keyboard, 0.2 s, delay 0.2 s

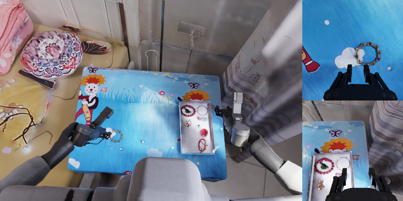R 360 1035 441, 5 68 74, 100 0 -6, 46. L -219 1159 357, 23 91 34, 82 1 -57, 24. Camera 1410, 1 91 42, 100 -1 0

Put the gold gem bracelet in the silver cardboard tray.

R> r1 w1 L> x1
